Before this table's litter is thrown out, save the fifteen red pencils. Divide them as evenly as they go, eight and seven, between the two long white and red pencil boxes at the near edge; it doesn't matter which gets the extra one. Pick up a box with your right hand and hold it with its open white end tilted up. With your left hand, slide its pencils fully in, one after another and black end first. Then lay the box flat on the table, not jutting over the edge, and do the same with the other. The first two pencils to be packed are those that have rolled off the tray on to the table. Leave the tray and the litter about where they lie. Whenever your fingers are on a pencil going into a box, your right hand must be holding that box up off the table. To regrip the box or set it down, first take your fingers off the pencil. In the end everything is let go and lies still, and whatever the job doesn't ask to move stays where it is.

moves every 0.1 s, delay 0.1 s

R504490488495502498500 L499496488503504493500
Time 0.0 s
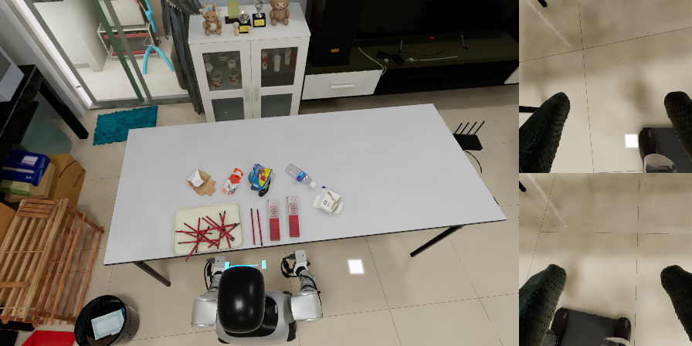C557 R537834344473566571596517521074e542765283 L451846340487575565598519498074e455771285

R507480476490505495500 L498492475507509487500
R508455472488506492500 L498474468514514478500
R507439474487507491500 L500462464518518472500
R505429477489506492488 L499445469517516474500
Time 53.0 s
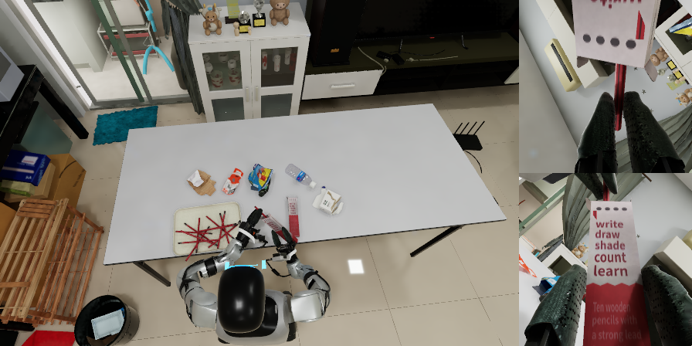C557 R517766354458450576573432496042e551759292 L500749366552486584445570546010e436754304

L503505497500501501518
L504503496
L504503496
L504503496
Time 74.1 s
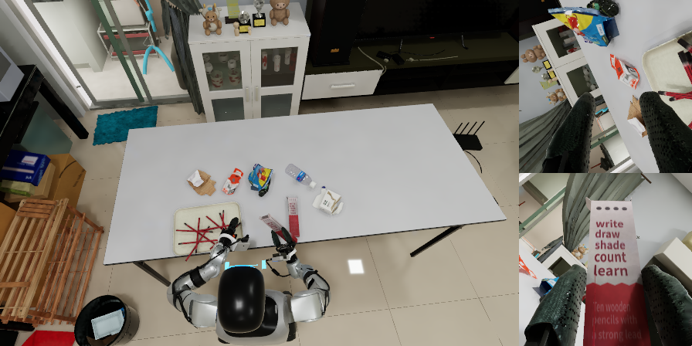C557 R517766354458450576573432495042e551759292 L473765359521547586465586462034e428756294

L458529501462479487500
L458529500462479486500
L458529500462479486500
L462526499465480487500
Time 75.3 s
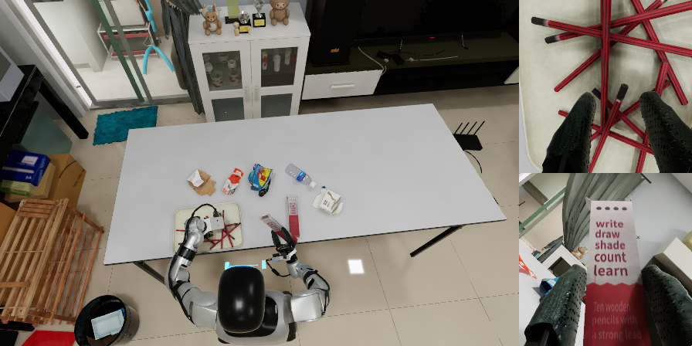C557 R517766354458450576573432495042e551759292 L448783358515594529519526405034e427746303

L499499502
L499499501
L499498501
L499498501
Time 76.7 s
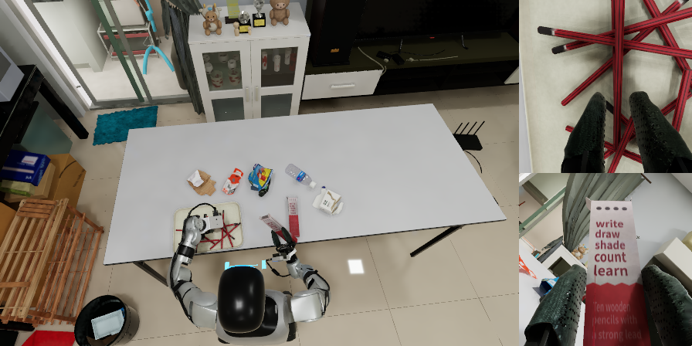C557 R517766354458450576573432495042e551759292 L449788363523592532516529406018e429747304

L503516504
L501511502
L501508502
L501505501
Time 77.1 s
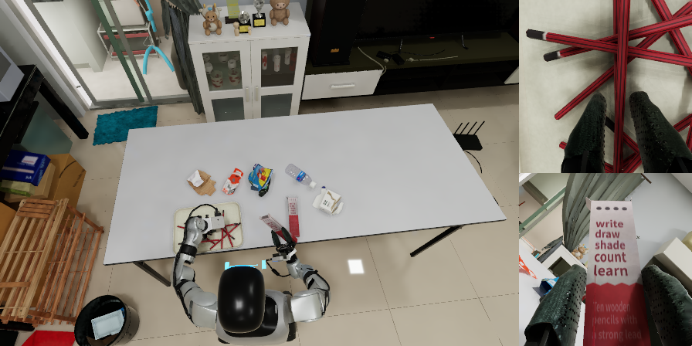C557 R517766354458450576573432495042e551759292 L449792364524592532517528406018e431749305

L501503500
L501501500500501501483
L501501499500501501483
L501501499500501501495
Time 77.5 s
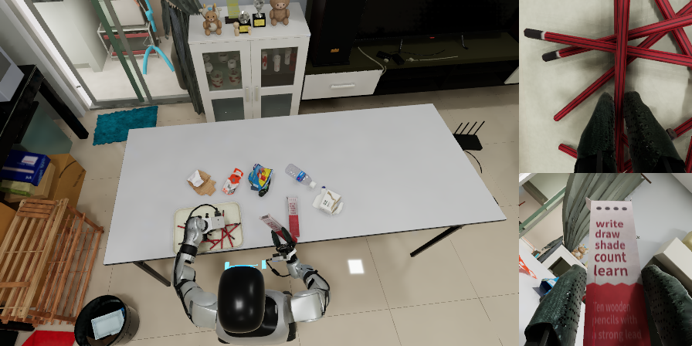C557 R517766354458450576573432495042e551759292 L449793364524592532517528406006e431749305

L501501499
L501502499
hold
L501493500500500500506
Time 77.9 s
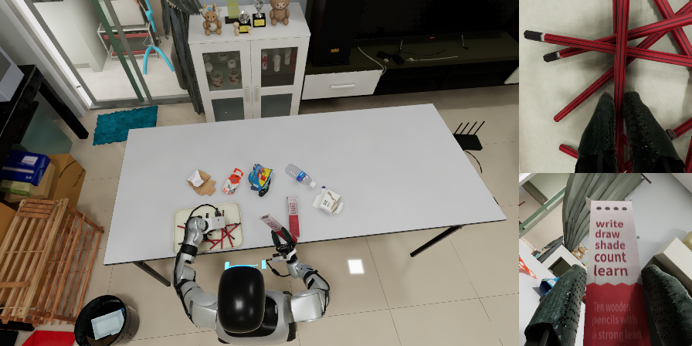C557 R517766354458450576573432495042e551759292 L449793364523592532516529406005e431749305

L501486500
L505469501506504502500
L510456503513508504500
L518449505523515507500
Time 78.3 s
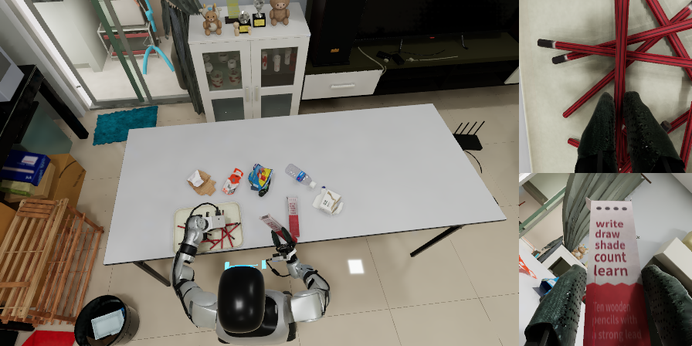C557 R517766354458450576573432495042e551759292 L450787365523591534513532406005e430747305

L524450505529519508500e485493489
L526451506534522509500e486494488
L528452506534523510500
L530453505534523510500
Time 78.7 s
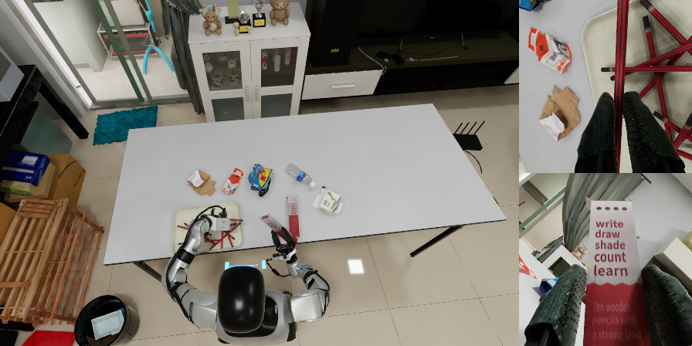C557 R517766354458450576573432495042e551759292 L457770367524577559488562423005e425745301

L527452506535522510500
L526452505535522510500
L526451506535522510500
L525451506535522511500
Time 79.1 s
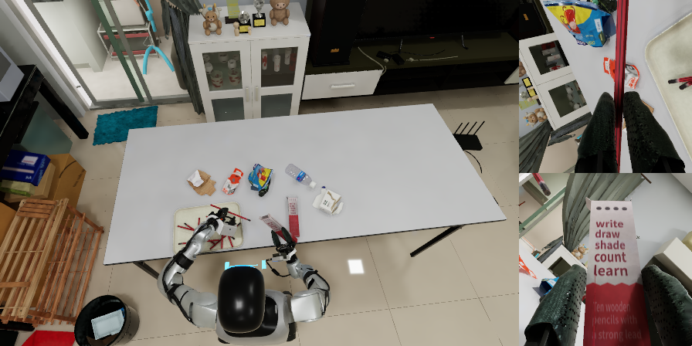C557 R517766354458450576573432495042e551759292 L467755369535553577461583461005e423743299

L525451505535522511500
L525453504534521511500
L524456505533521511500
L523464504530519510500
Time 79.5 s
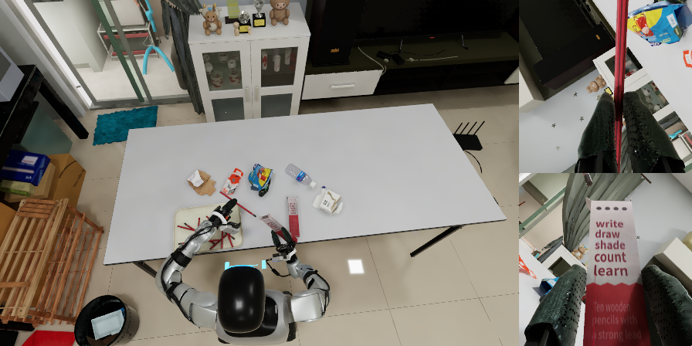C557 R517766354458450576573432495042e551759292 L478735372555520581445581518005e423739301

L524473502526517509500
L520490499517511506500
L516502498510505503500
L508504499504501501500
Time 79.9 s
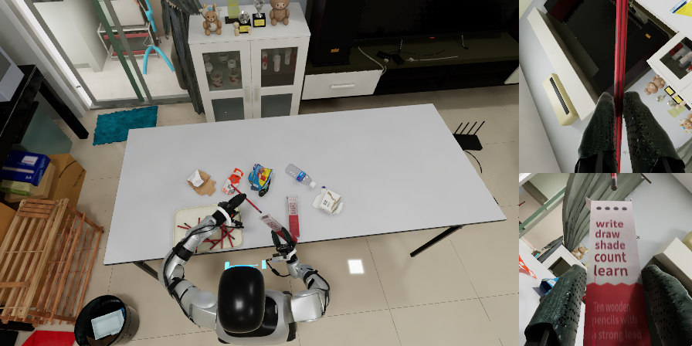C557 R517766354458450576573432495042e551759292 L485729372567507574443569545005e424738304

L503500500
L498497502
L498497502
L498497502
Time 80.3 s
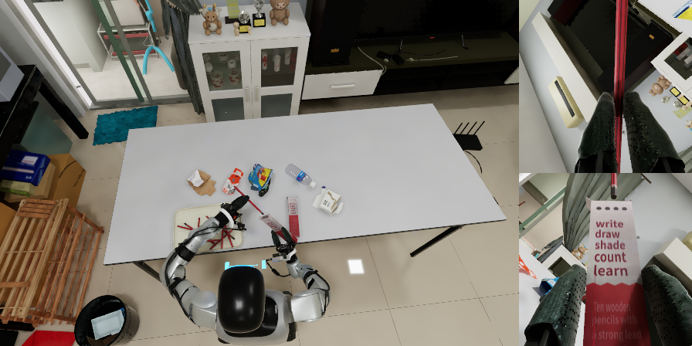C557 R517766354458450576573432495042e551759292 L487731371568506573443568547005e425739305

L497497502
L498497502
L498497502
L498498502
L498498501
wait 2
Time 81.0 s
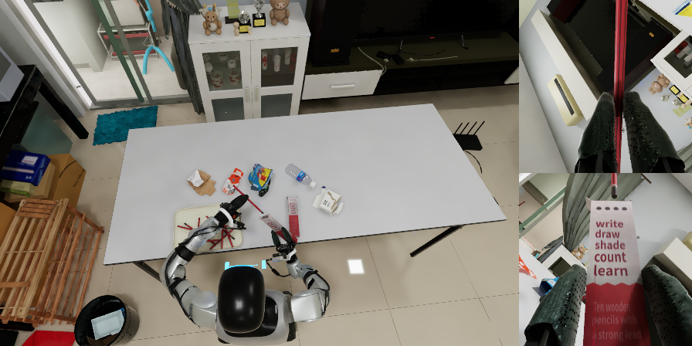C557 R517766354458450576573432495042e551759292 L487730372567506574443568547005e425739305

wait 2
L501502498500499498500
L501504496
L504505495
L506506496
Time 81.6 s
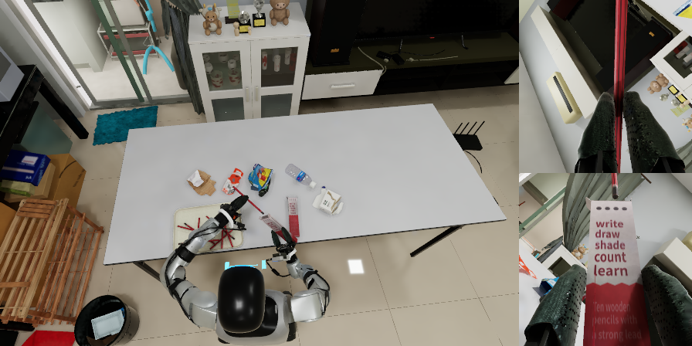C557 R517766354458450576573432495042e551759292 L487731371567504574445569546005e425741304

L508510496
L511514495
L516519492
L519522491
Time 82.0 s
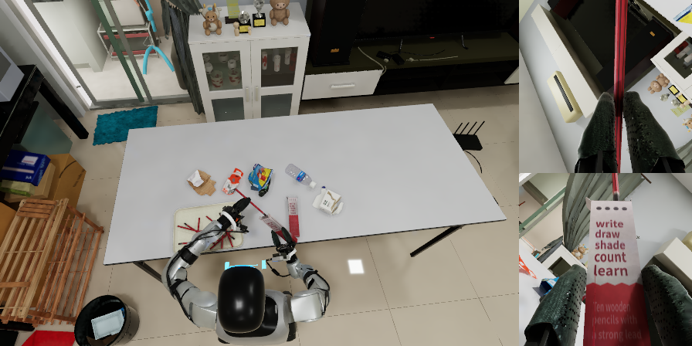C557 R517766354458450576573432495042e551759292 L490734370567504575445569546005e426743304

L521526490
L522527490
L522527489
L522527489
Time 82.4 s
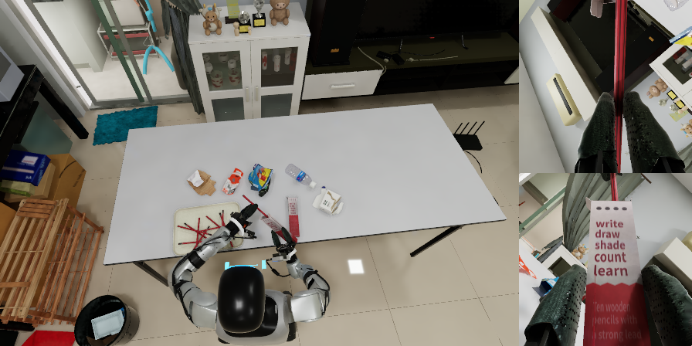C557 R517766354458450576573432495042e551759292 L497743367566504575445570546005e430749303

L518523490
L514518492
L507511495500500501529
L505507496500500501529
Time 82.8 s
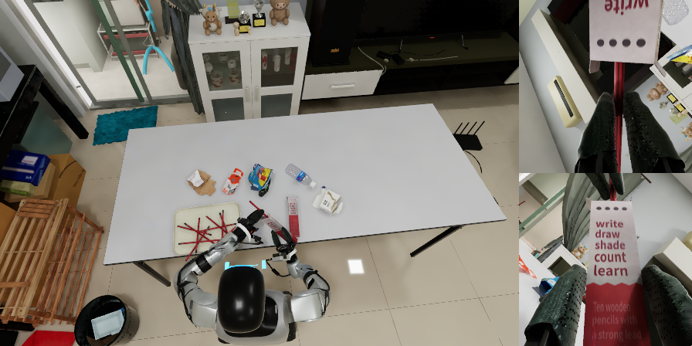C557 R517766354458450576573432495042e551759292 L502748365566503575444569546011e433753303

L503504497500500501518
L503503497
L503504496
L504504496
